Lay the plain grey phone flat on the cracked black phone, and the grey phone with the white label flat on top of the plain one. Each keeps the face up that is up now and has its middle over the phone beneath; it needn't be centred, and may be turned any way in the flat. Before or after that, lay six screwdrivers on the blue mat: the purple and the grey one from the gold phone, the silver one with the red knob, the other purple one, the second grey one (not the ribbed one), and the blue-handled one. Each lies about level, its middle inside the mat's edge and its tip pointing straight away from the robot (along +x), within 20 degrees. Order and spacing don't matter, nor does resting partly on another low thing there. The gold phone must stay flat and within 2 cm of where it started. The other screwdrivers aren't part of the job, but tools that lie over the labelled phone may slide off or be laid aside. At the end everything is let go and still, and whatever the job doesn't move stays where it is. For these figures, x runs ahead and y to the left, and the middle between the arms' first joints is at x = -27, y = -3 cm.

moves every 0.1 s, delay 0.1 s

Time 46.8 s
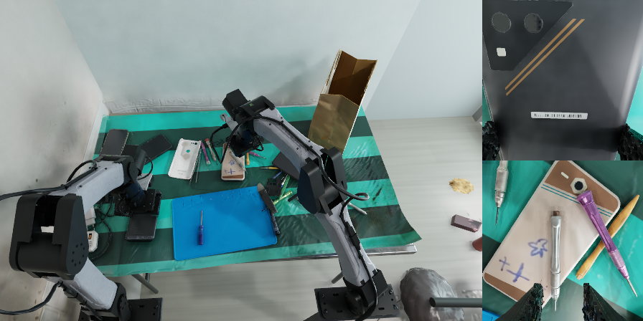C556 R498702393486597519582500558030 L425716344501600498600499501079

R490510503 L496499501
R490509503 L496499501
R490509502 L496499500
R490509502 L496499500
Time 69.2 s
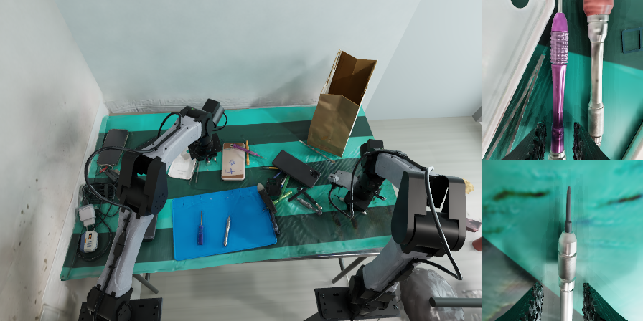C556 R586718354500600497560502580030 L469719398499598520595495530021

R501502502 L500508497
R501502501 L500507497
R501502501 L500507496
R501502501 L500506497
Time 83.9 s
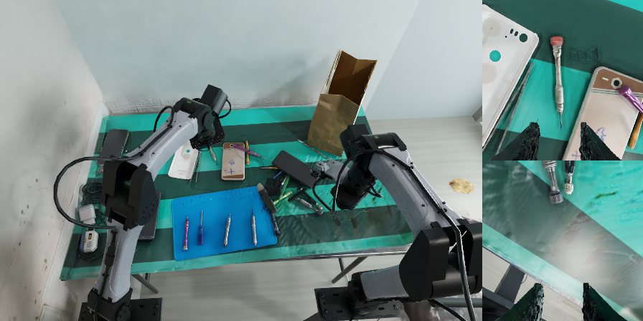C556 R569689342502600497572501569029 L472695401499591541595487530030

R505495497502494502500 L496528518498497505500
R503495497502495502500 L495529514498497505500
R502495497502496502500 L496528514499497504500
R501495497502496502500 L496531509498497504500
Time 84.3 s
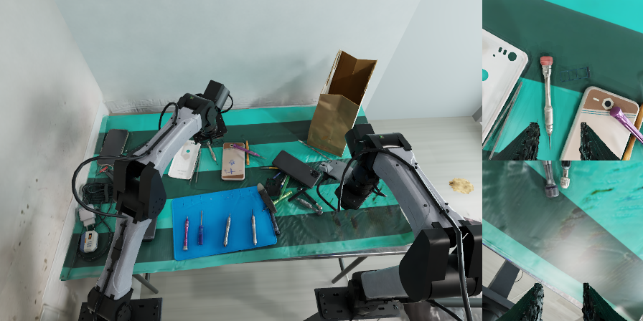C556 R571688342502600497570501571029 L473697407499591542594487531030

R501495497502497502500 L495531507498497504500
R501495497502497502500 L496530507498498504500
R501495497502497502500 L496530507499498504500
R500494497502497502500 L496531507499498504500
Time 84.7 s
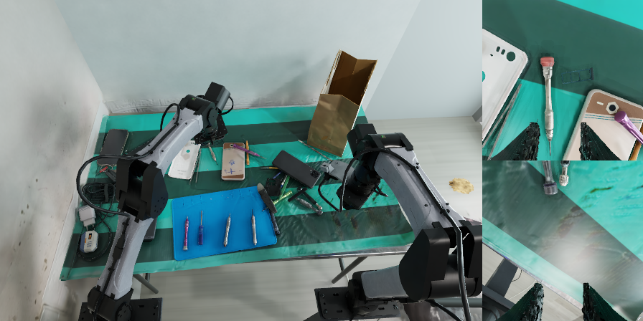C556 R572688342502600497569501572029 L473700407498591541594488532030

R500494497502498502500 L496531507499498504500
R499494497502498502500 L496532507499498504500
R499494498502498502500 L496532507499499504500
R498494498502498502500 L496532506499499504500
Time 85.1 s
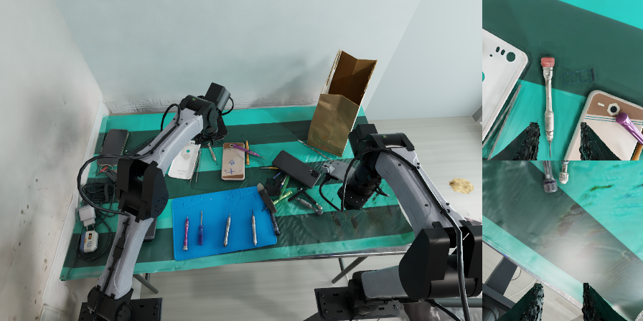C556 R572688341502600497568501573029 L473700407498591541594488532030

R498494498502498502500 L496531506499499504500
R498495499 L496530506498499504500
R499497500 L496528506499499504500
R498498500 L496528506499499503500
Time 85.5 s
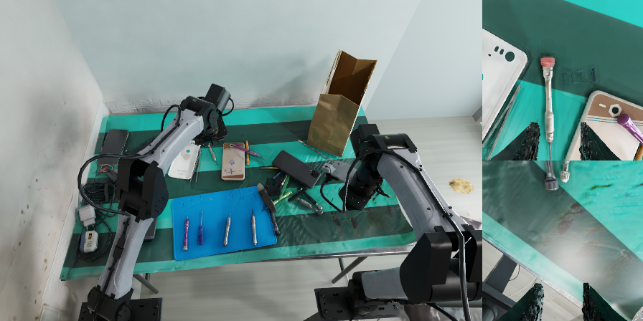C556 R572687341502600498567501574029 L473702407497591540594489532030

R498499501 L496523505499499503500
R498499501 L497515503
R498500501 L499506502
R498500501
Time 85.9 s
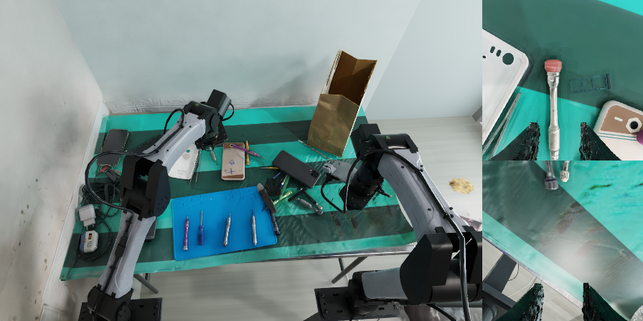C556 R573687341501600498567500574029 L472709408494592539594492533030

hold
hold
hold
hold
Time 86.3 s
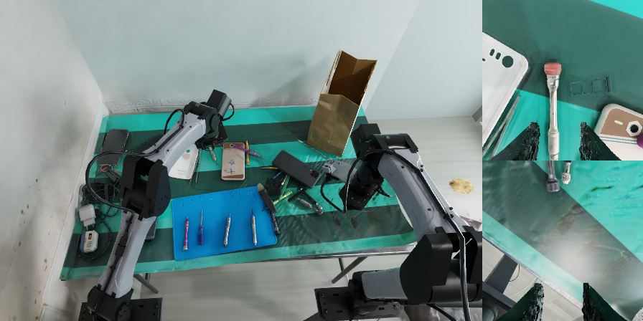C556 R572687341500600498567501574029 L472709409494592540594492534030

hold
L500501499
L499503500
L499509500500499500500
L498513501
L498516502500498500500
L499514504
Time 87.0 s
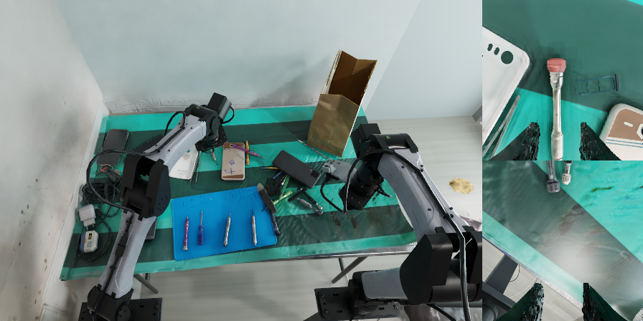C556 R572687341500600498567501574029 L471712408493592538594493534030

L499511505502498499500
L498514503
L499513503
L499510504
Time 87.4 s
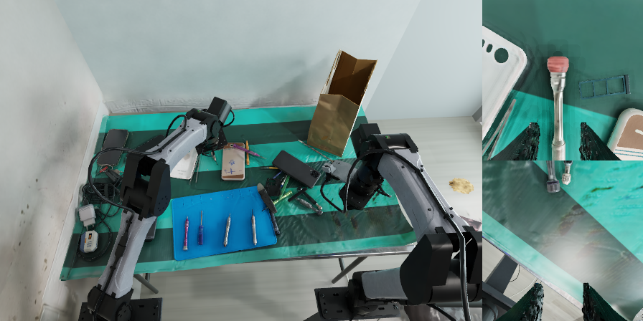C556 R572687341500600498567501574029 L471716408493592538594493534030

L499508504
L498511503
L498510502
L498509502
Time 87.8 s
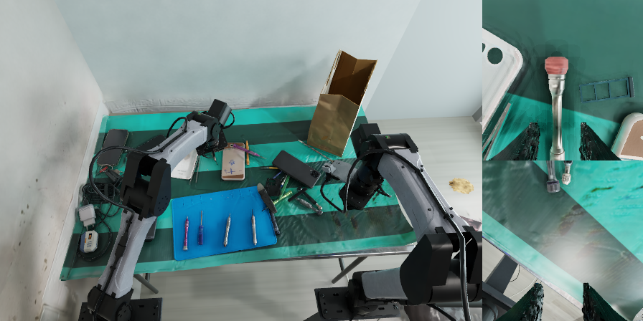C556 R572687341500600498567501574029 L471718408493592539594492534030

L498507502
L498506502
L498505501
L498505501
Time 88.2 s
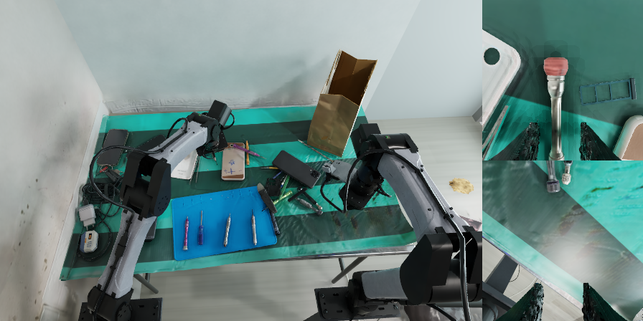C556 R572687341500600498567501574029 L471719409494592540594492534030

L498505501
L498504500
L499504500
L499504499
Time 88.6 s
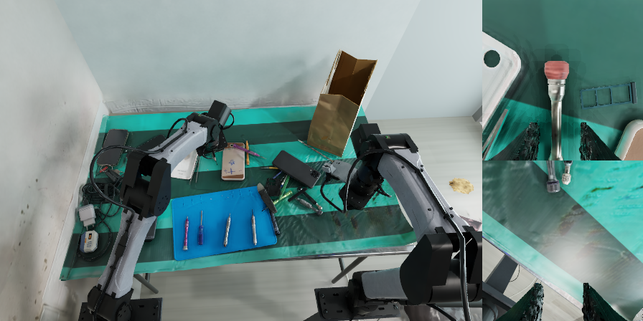C556 R572687341500600498567501574029 L471719409494591540593491535030

L499504499
L499504499
L499504499
L499504499
L499503499
L499503499
L499503499
L499503499499500500470
L499503499499500500470
L501502498499500500488
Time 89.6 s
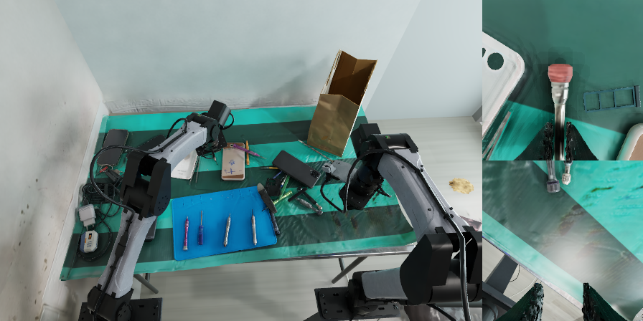C556 R572687341500600498567501574029 L470719409493591541593492536009

L502502498499501499495
L502502498499500499495
L502502498499501499495
L502495498
L502489498
L502474498
L502460499
L503450496500504500495
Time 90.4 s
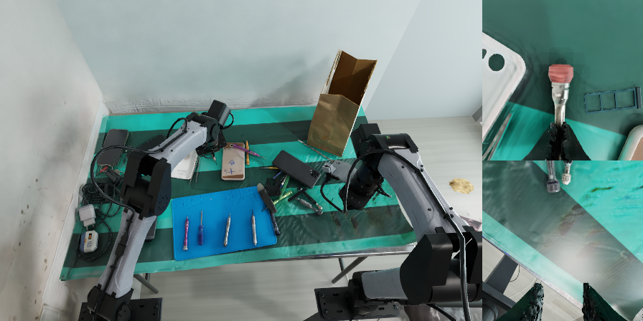C556 R572687341500600498567501574029 L470719409492592538593494536006

L504444493501507501495
L506449487499514503495
L509453482498520505495
L511456479497525506495
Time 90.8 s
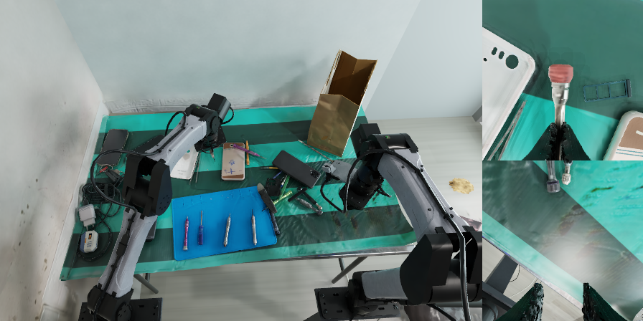C556 R572687341500600498567501574029 L470713408491593536595497532006

L514457477498528506495
L518454476498531505495
L519452475499532504495
L517450474498532504495
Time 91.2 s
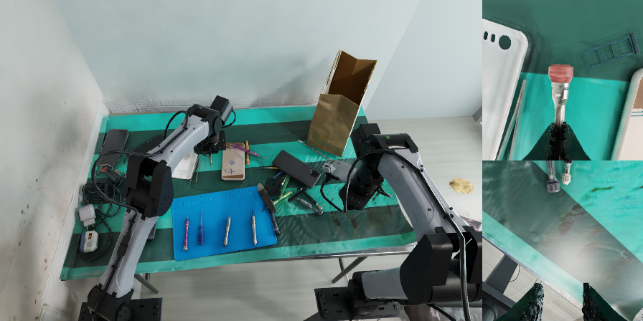C556 R572687341500600498567501574029 L471714402490595529599507510006

L515449474498532503495
L515449474499532503495
L516449473499532502495
L516451472499532502495
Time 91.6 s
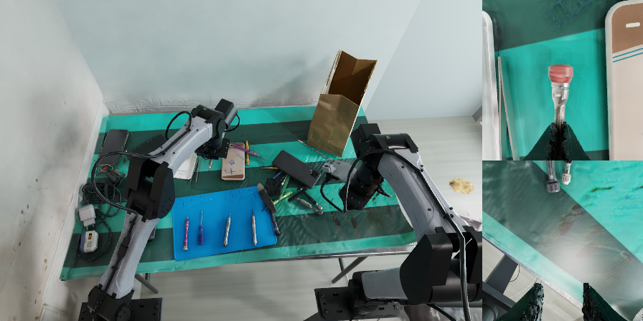C556 R572687341500600498567501574029 L474713396491597523598514483006

L516452472498532501495
L515455472498533501495
L514456472498533500495
L514456471498533500495
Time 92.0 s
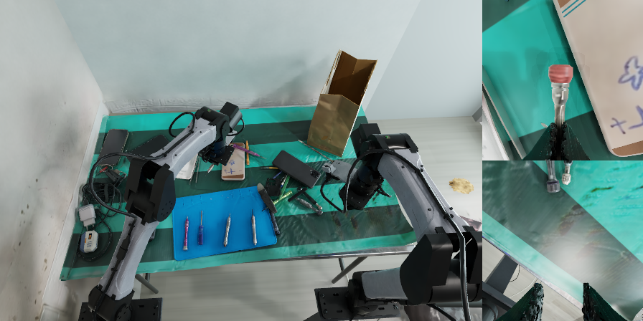C556 R572687341500600498567501574029 L476712389491598518588516456006

L515455471498533499495
L516455471498533498495
L515456470498533498495
R496501504 L514456470498533497495
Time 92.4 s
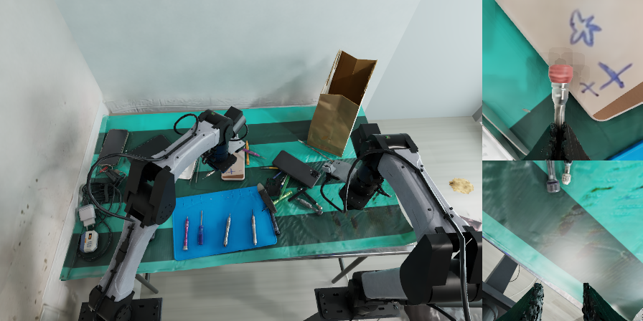C556 R572687341500600498567501574029 L479712383492599513572515433006

R492501508501499501500 L514457470498533497495
R483501517503498502500 L514457470497533496495
R474501525504497503500 L514458470497533496495
R466502531505496504500 L513459471498531496495
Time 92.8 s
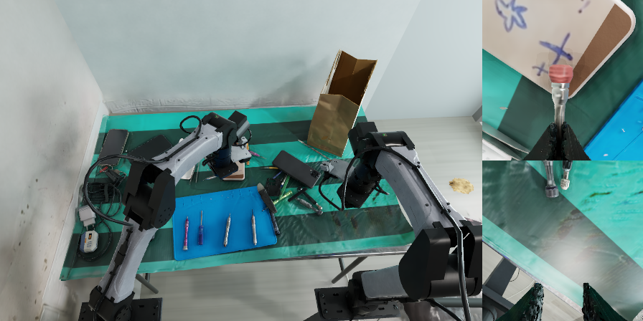C556 R570687343500600498566501575029 L482711376493599508551510415006

R463503534506497506500 L512459472498529495495
R463503533506498506500 L511459474498526495495
R463502534506498507500 L511458475499524494495
R461501535506497507500 L511459475499523494495
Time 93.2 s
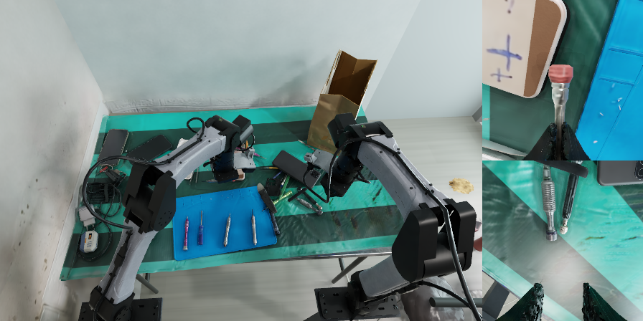C556 R560689352497600502562500579029 L484711371494600503529505405006

R460502535506497507500 L510460474499523494495
R470501525505498506500 L510460479500519494495
R469502525505498506500 L509460478499519493495
R468501527505498506500 L509460478499520493495
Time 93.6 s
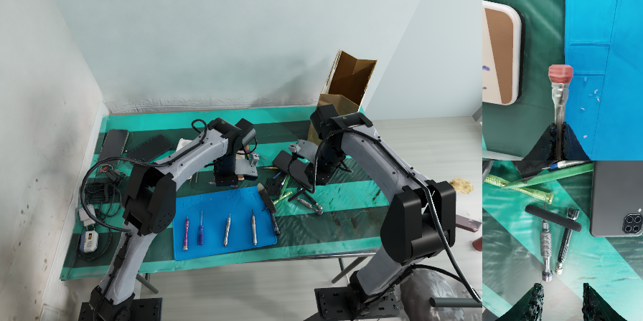C556 R551690361493600505559500581029 L485711367494600501513501401006

R461502532505497506500 L510460475498521493495
R468502525504497505500 L509460478499518493495
R468502524504497505500 L509461477499518493495
R467501526505497506500 L509461475499519493495
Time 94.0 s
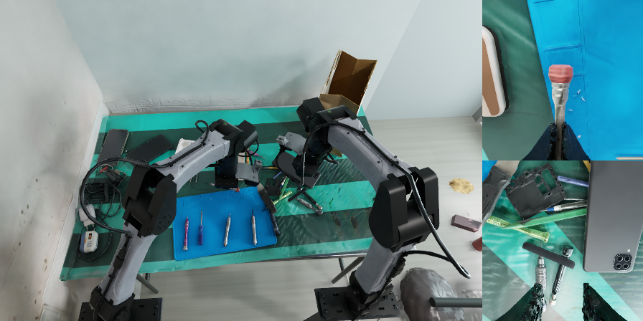C556 R542691370489599508556499583029 L487710364495600498498498400006

R461502532506497506500 L509461474498521493495
R468503524504497506500 L509461477499518493495
R468503524504497506500 L509461477499518493495
R466502526505497506500 L508461475498519493495
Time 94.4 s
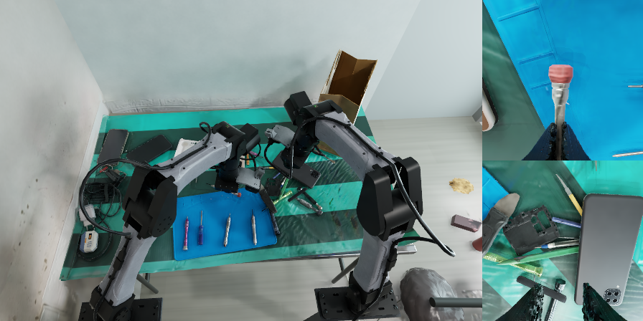C556 R534691377486598512553498585029 L488710361496600495485495401006

R460501532506496506500 L508461473498521492495
R466502524505497505500 L507461476498517492495
R466503523504497506500 L507461475498518492495
R466503525504497506500 L508462476498519492495
